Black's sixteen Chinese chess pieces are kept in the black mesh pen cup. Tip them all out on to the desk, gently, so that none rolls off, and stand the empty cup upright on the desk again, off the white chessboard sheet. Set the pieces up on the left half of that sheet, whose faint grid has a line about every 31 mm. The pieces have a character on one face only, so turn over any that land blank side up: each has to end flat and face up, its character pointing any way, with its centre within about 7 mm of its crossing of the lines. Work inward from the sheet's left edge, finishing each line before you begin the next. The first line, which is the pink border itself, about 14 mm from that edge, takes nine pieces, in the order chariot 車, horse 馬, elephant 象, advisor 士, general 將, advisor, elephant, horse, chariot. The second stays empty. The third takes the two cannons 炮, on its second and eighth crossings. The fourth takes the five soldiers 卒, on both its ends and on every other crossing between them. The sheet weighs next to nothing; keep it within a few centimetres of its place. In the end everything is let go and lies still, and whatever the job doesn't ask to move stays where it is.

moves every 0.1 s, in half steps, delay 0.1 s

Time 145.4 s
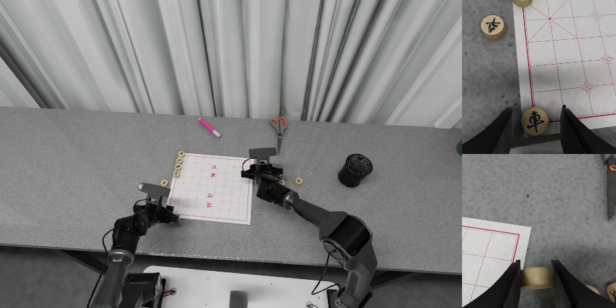C556 R526716383494568573600500509025 L445717342515581557597499475036

R496474504
R496474504506498504500
R496474504
R496476504
R496480504
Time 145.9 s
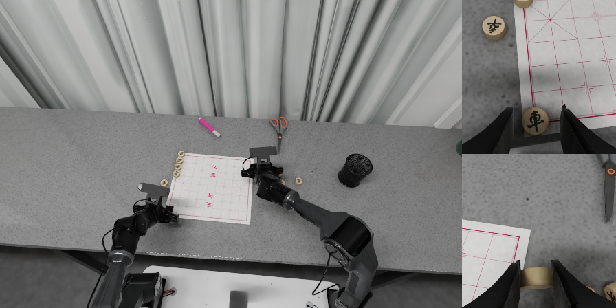C556 R526715383493568573600500509025 L445717342515581557597500476036

R494486504
R496490504
R496494502
R498498502
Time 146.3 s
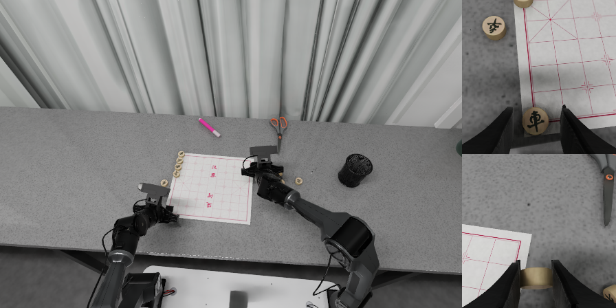C556 R526713384493567574600501509025 L445717342515581557597500476036

R498498500
hold
hold
hold
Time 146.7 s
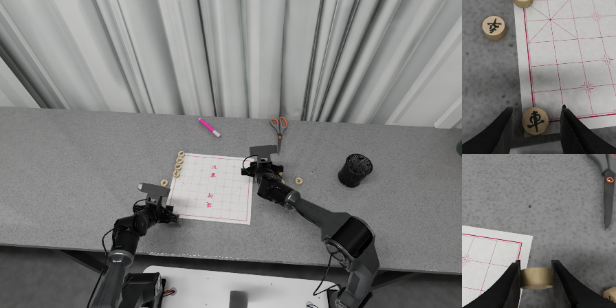C556 R526713384492566575600501510025 L445717342515581557597500476036

hold
R480504495500488502500 L516496503495500490505
R461508492502474504500 L534492504489500479505
R447512487504462506500 L550492505482500469500
R443518481502458506500 L558494504478500465500
R443518477504458506500 L562496504476502463500
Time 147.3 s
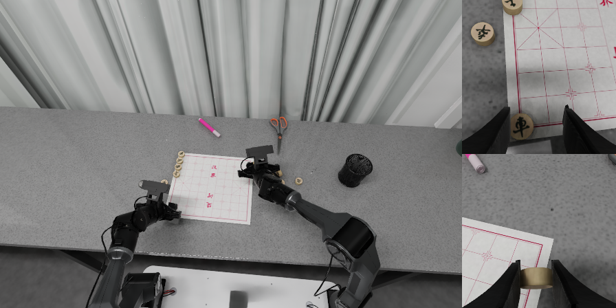C556 R519713383480564574597503524025 L449714343522581554597490476041

R442516475504458508500 L566494504474502464500
R444514471505460510500 L568492502474504462500
R444510467507458512500 L568488500474504462500
R442506461509458515500 L570486500474504462500
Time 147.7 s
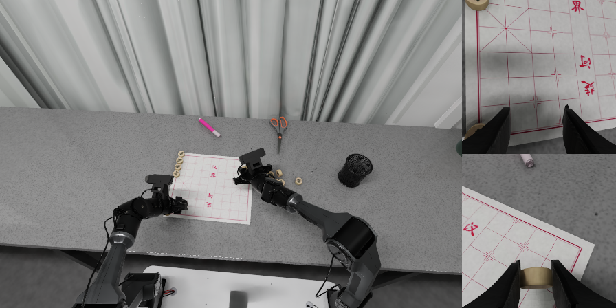C556 R511715380461561569589504546025 L458713345536582544593470479041

R439502456509456517500 L572482500474506462500
R439496452511456521500 L572480500473508460500
R441490449513456523500 L572478498473508460500
R447484447516456525500 L574474498473510460500
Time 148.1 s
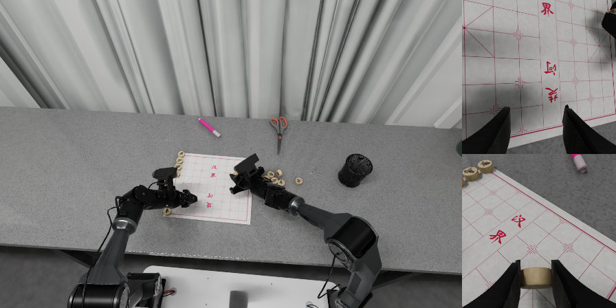C556 R502716374441554560574505567025 L467710347551579535586452483041

R451478445516460529500 L574470496473510460500
R456474443516462531500 L574468496473510458500
R460468440518464533500 L574464494473512456500
R469462446516468537500 L570464494473512458500
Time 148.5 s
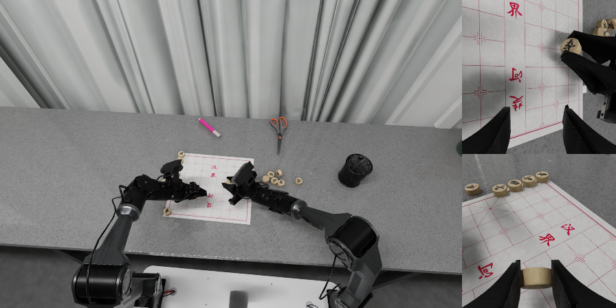C556 R495715365423542547554504584025 L475707351564572526576437488041

R477462455514476537500 L562464492478512461500
R486462465510482533500 L555466489480512465500
R491472481504492528500 L543472483484510471500
R495474486502496526500 L537478480489510479500
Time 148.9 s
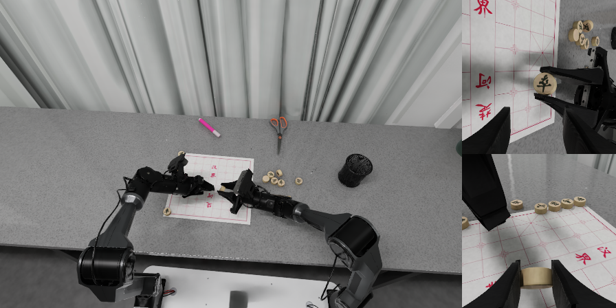C556 R491712356411529536538501592025 L481704353574565519567426493041

R499476488501496524500 L533482478491508483500
R499476490502498526500 L531482476493508484500
R500476492502498526500 L529484478493508484500
R502478492502498526500 L527486480493506484500
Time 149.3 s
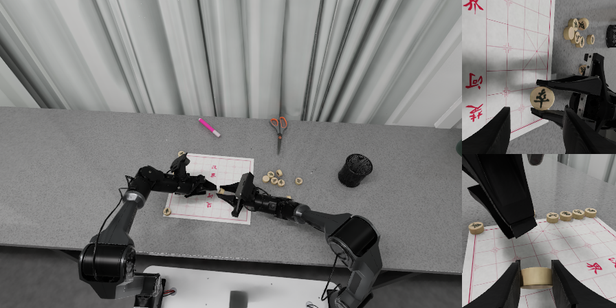C556 R491710353408523532532499595025 L483704353575564517565425493041

R502480494499498524500 L527486480495506484500
R502482496499500524500 L527486480495506486500
R502486502497504520500 L525486480495506486500
R502492506495506516500 L523488479493506486500
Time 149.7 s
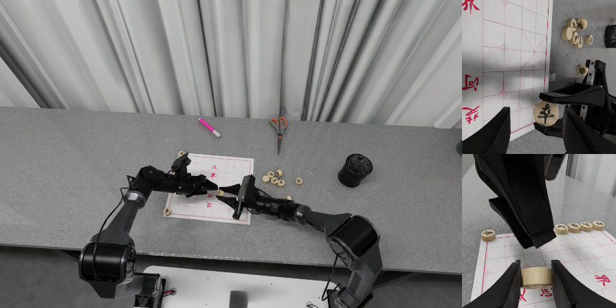C556 R490707350405517528528496596025 L484704353576563517565424493041

R503492512493508516500 L521486479493506486500
R503492512491508517500 L521486479493506486500
R503492512491508517500 L521486479493506486500
R503494512491506515500 L519488479495506488500
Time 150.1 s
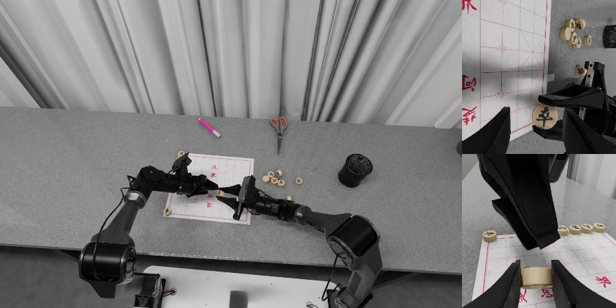C556 R490707350405515528528496596025 L485704353577562517564423494041

R503494510493506512500 L513492483496506492500
R503494510495506510500 L507494488498506496500
R502494508496504506500 L504496494
R500496504 L502498498
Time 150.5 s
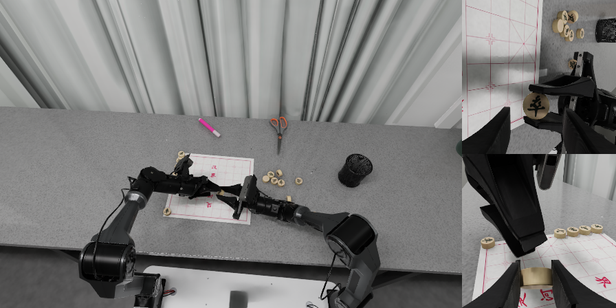C556 R490707351405511530530501595025 L486703351579560514561421494041

L500498500
hold
hold
L514508503
L538528506
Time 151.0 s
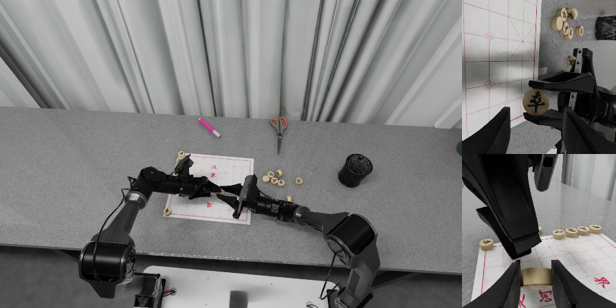C556 R491707351405511530531501595025 L487703350580559513560420494041

L547540507
L531534508
L511520509
L498510508
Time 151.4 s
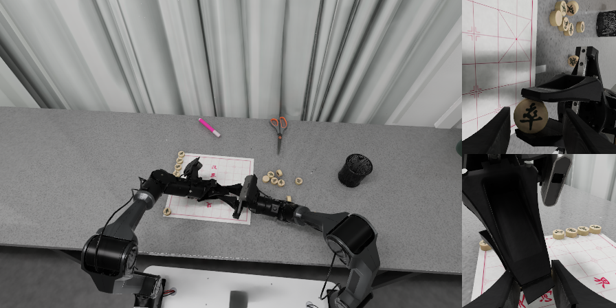C556 R491707351405511530531501595025 L493707350580559511560420493041

L496508506
L496508504
L496508504
L496506504
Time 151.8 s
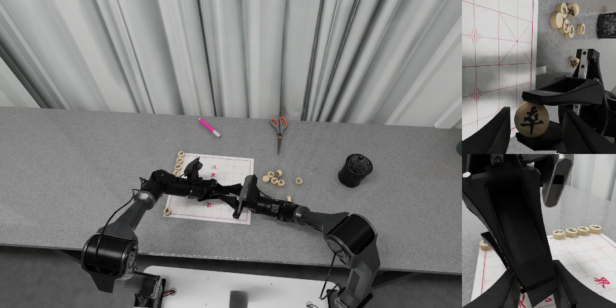C556 R491707351405511530531501595025 L493707351580559512560420493041

L498504502
hold
hold
hold
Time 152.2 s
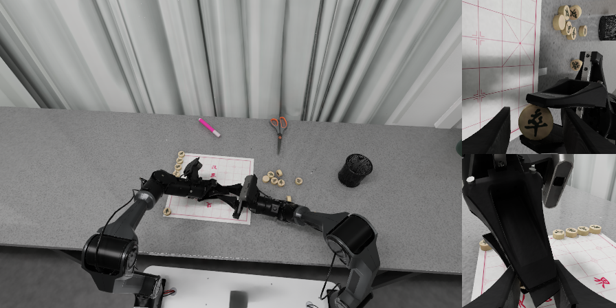C556 R491707351405511530531501595025 L493708351579559513560421493041

hold
L500500500500500498477
L500500500500500498477
L500500500500500498489
L500498498502502500493
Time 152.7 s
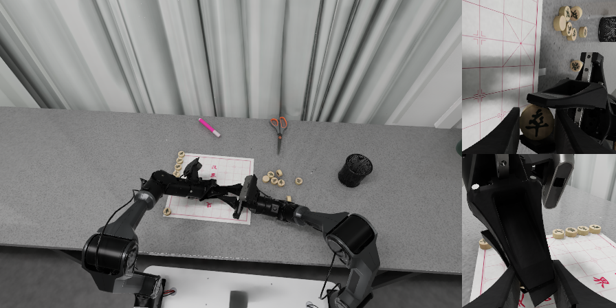C556 R491707351405511530530500595025 L493708351580559513560420495026

L500498500502502500493
L500498500502502500493
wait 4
R500498500498500502514
R500498500498500502512
R500498500500500500507 L500498498500500500504
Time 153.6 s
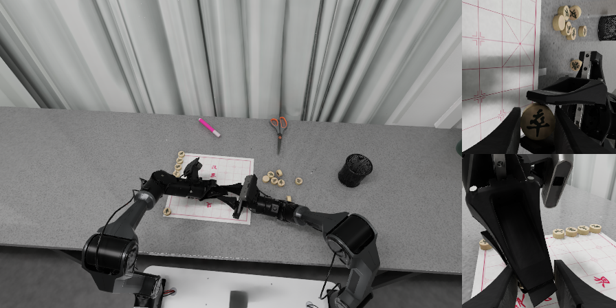C556 R490707351405511530531502595032 L493708351580559513560420492025

L500500498496496498500
L500500500494496498500
L500500500496496500500
R512500495 L490492497
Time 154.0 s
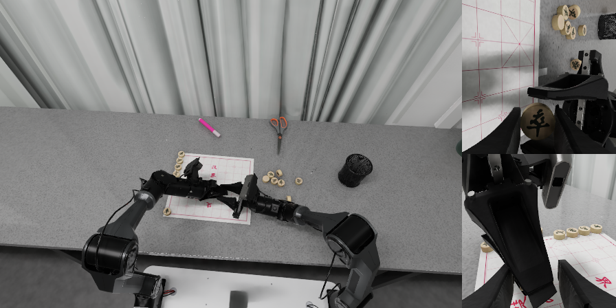C556 R490706351405511530531503595036 L493708351580559513560420492025

R524500493 L480486495
R529502512509508489500 L472490508506504506500
R530504530517516481500 L469498520515508513500
R531508546520522473500 L468504530519512517500
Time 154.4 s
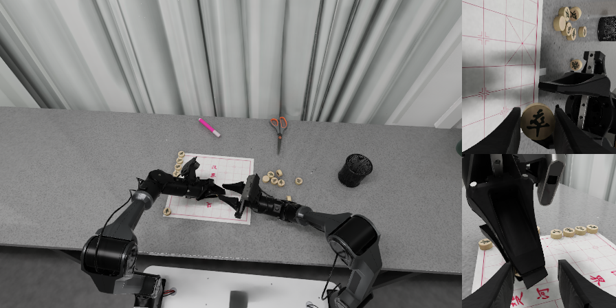C556 R493706352406512532532499595036 L491707352579559513561421493025

R535512556518526467500 L466510534521512521500
R538508560518528467500 L462514534521512521500
R540506560518528467500 L462514536521512521500
R544504557516526465500 L460516536521514523500
